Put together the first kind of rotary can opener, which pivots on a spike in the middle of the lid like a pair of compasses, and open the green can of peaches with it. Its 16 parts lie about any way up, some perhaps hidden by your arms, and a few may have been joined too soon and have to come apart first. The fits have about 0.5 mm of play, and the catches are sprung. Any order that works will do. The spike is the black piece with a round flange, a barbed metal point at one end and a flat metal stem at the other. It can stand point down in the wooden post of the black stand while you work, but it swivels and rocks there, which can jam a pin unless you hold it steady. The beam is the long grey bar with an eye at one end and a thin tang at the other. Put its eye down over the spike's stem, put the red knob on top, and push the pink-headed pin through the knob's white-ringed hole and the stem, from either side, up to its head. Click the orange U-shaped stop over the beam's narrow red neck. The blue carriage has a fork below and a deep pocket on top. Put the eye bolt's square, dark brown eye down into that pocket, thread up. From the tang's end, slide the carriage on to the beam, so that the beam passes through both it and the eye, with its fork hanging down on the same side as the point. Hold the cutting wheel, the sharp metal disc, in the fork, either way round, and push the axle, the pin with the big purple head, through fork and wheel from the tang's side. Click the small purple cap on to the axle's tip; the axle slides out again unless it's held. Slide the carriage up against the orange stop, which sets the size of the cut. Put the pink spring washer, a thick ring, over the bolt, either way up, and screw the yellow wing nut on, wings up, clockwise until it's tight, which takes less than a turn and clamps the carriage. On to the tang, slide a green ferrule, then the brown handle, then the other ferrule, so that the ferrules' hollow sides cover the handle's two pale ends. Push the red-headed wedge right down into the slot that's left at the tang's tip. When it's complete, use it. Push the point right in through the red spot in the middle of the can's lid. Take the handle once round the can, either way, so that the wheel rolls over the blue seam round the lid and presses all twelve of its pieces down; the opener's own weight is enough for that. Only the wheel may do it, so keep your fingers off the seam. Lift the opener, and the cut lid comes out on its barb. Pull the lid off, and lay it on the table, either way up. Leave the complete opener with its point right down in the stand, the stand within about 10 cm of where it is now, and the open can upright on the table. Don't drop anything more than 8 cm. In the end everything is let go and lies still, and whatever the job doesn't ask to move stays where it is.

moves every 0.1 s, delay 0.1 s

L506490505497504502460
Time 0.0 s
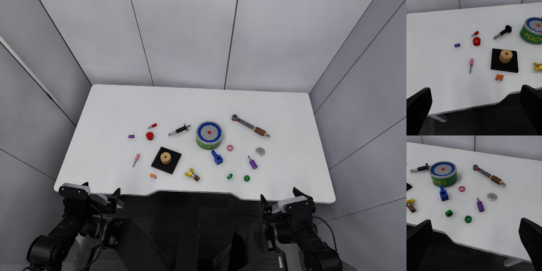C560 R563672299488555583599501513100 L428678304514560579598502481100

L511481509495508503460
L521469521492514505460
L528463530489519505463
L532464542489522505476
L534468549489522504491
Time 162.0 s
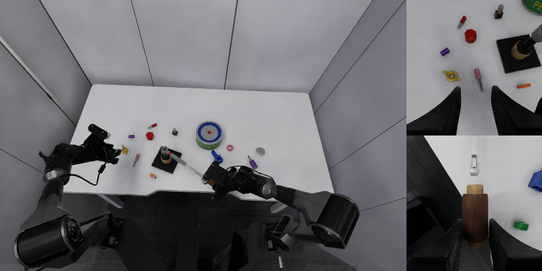C560 R516711314479596521561496579026 L426693342530583547584501446032

hold
R503486504499501500490
R506472508
R508462529499504499490
R509459548499505498490
R513468565499506497490
R517481571498505496490
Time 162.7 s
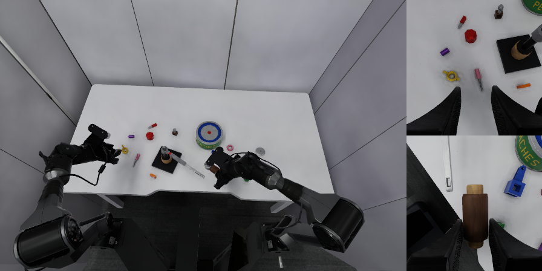C560 R518700323479595522565497576026 L426693342530583547584501446032

R523496572497505496490
R527503572497504496490
R532511569497504497490
R535516567497503498490
R539522562497503498490
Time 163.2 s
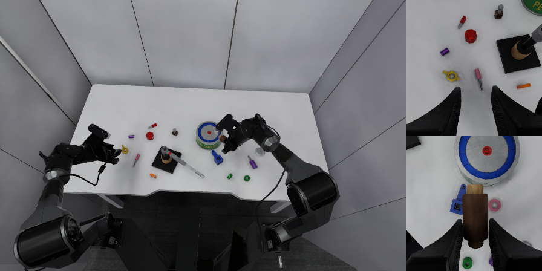C560 R530698357485596523572495569026 L426693342530583547584501446032

R542526560497503499490
R544532554497503499490
R546536551497503499490
R544541544497502500490
R543544540498502500490
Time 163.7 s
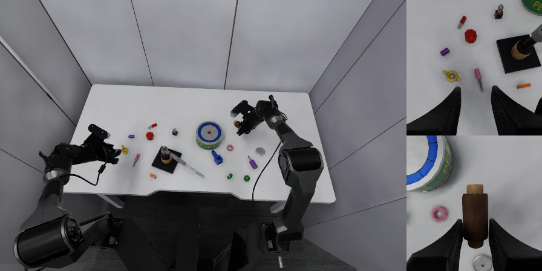C560 R549711381488597521576496565026 L426693342530583547584501446032

R532542530
R521538524499501501490
R509527515
R502519509
R499513505
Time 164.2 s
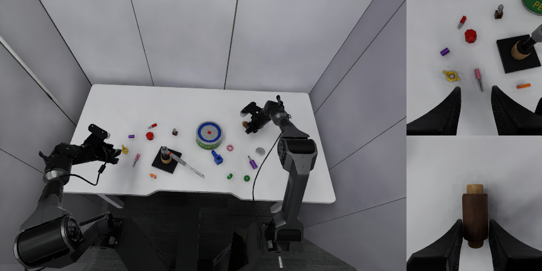C560 R560727391487598518577498563026 L426693342530583547584501446032

R499512505
R499509503
R499506502
R499504501
R499503500
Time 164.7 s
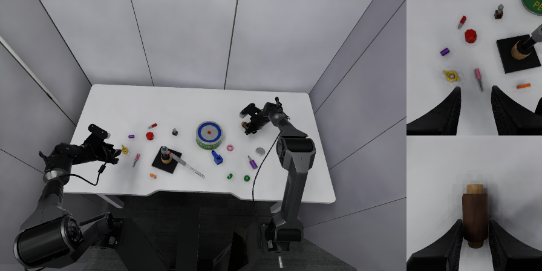C560 R560730392487597519577497564027 L426693342530583547584501446032

R499503500
R499503500
R499503500
R499502500
hold
hold
hold
R499501500
R499502500
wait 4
R500501500500500500523 L506501499499507503500
R500501500500500500523 L512502498498513505500
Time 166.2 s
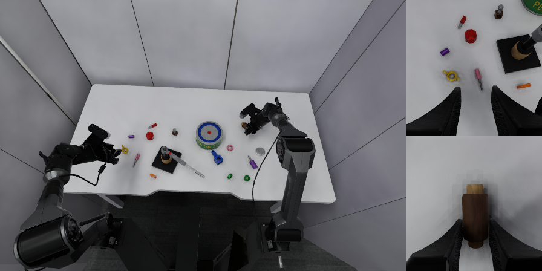C560 R560731392487597519577498563028 L426693342530583547584501446032

R500501500500500500519 L521507496496523508500
L527511493494530510500
R502490498 L529516490493534512500
R504480496 L529519488494535512500
R505469490 L527522487494535513500
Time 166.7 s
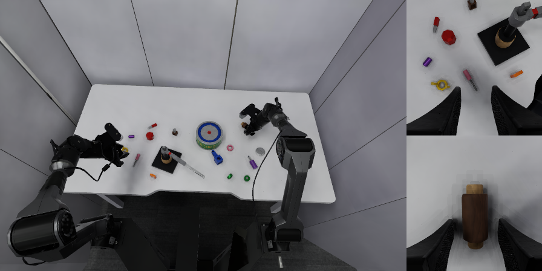C560 R560731392487597519577498563049 L432696340532588535566506425032

R505462485500501502500 L527523486494536512500
R502454470499504507500 L526525486495536512500
R500449458499506512500 L525526485495536512500
R495446447500508516500 L524528484496536512500
R491445441501508518500 L522529485496536512500
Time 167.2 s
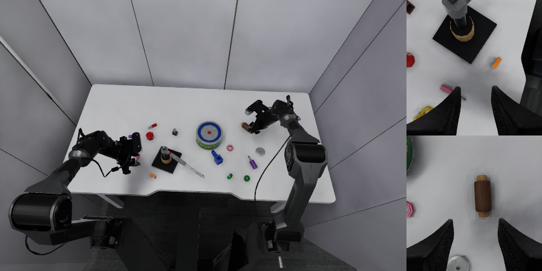C560 R561713384480595523580502559049 L443707333529595511517506402032

R486449436502509520500 L521530486497534511500
R483453433503510521500 L519530488498532510500
R479462430505511522500 L516526490499527508500
R476469428506512523500 L512522491499522506500
R476482434506512521500 L507513495500514504500
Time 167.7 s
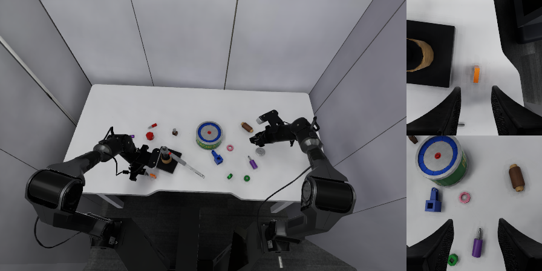C560 R556692358460585533585522547049 L449719326517598496473500404032

R478491442506512520500 L503507497500507502500
R483499456505510515500 L500503499500504501500
R488504468504508511500 L500502499
R493503483503505506500 L500501498
R497501492502502503500
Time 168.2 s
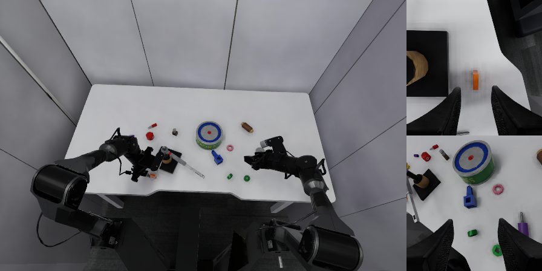C560 R548690338447572546585539537049 L450721326515599495466500406032

R499499498
hold
R499500498
R499500497
R499500497
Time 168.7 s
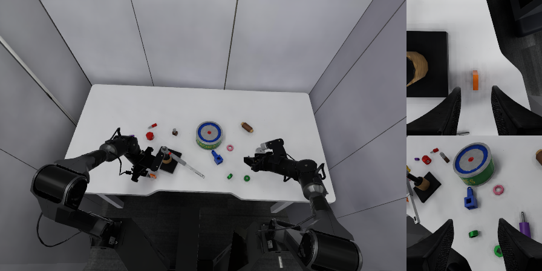C560 R548690337448571548585539536049 L450721326515599495465500406032

R499500497
R499500498
R499500498
R499500498
R499500498
R499500498
R499500498
R499500498
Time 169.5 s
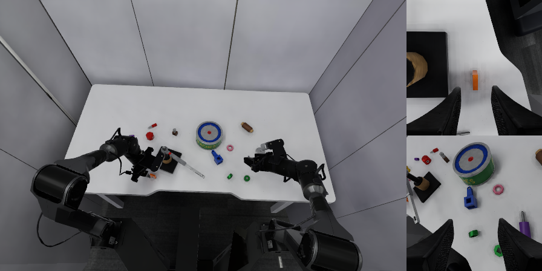C560 R549690337448570548585539536049 L450721326515599495464500407032

R499500499
R498499499
R498499499
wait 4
L501506499
L502512499
L501511500
L502512501
L503510502
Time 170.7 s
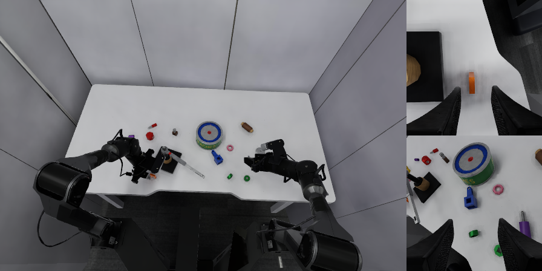C560 R549690337448570548585539535049 L449724325514599493463499407032

L504511501
L503508501
L503508501
L503508501
L503509500
